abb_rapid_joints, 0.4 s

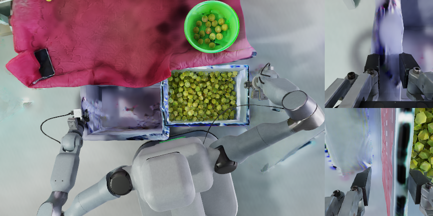R joints -100 -34 4 105 -48 25 -1, 243 -499 265, -4 5 -100, 19 98 4, 43. L joints 149 -17 -80 -116 -72 25 -5, 342 448 281, 53 -6 -85, -19 -98 -5, 20. Camera 278 -92 1842, -2 6 -100, -24 -97 -6
T_ROB_R: MoveAbsJ [-100.2,-33.9,4.0,104.6,-48.3,25.3,-1.0], vmax, fine, tool0;
T_ROB_R: g_MoveTo 43.4;
T_ROB_L: MoveAbsJ [149.5,-17.0,-79.9,-115.7,-72.5,25.2,-5.3], vmax, fine, tool0;
T_ROB_L: g_MoveTo 20.4;

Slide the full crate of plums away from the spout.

T_ROB_R: MoveAbsJ [-100.2,-34.0,1.8,102.2,-50.2,25.4,1.5], vmax, fine, tool0;
T_ROB_R: g_MoveTo 40.4;
T_ROB_L: MoveAbsJ [149.2,-15.6,-78.7,-118.3,-74.3,25.2,-7.1], vmax, fine, tool0;
T_ROB_L: g_MoveTo 16.3;
